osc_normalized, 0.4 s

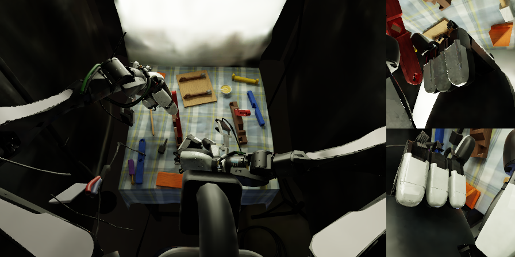R 333 24 66, 47 8 -88, 18 -98 2, 38, tips 45 104 68, 46 40 74, 24 75 6, 38 73 -9, 50 73 -26. L 428 94 115, -11 -91 -40, 81 16 -57, 18, tips 39 -94 70, 39 -49 73, 23 -73 11, 38 -73 -4, 48 -73 -18. Camera -12 25 755, 50 1 -86, 3 -100 1

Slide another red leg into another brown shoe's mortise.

[-0.007, 0.133, -0.041, 0.009, -0.009, 0.010, 0.08, 0.000, 0.000, 0.000, 0.000, 0.000, 0.000, 0.000, 0.000, 0.000, 0.000, 0.000, 0.000, 0.000, 0.000, 0.000, 0.000, 0.000, 0.000, 0.000, 0.000, 0.000, 1.00, 0.000, 0.000, 0.000, 0.000, 0.000, 0.000, 0.000, 0.000, 0.000, 0.000, 0.000, 0.000, 0.000, 0.000, 0.000]
